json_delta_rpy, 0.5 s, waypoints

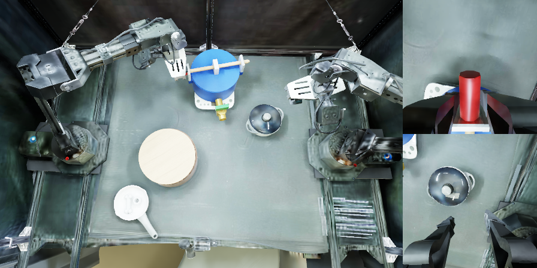R 120 -276 220, 1 3 -100, 20 -98 -3, 41. L 249 99 142, 0 1 -100, 98 22 0, 22. Camera -211 12 924, 29 1 -96, 2 -100 0

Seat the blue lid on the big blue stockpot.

{"right": {"position": {"x": 0.4, "y": 3.2, "z": -10.0}, "rotation": {"roll": -2.3, "pitch": 1.2, "yaw": 0.0}, "grip": 0.67}, "left": {"position": {"x": -0.3, "y": -0.8, "z": 2.1}, "rotation": {"roll": -0.1, "pitch": 0.0, "yaw": -0.1}, "grip": 0.69}}
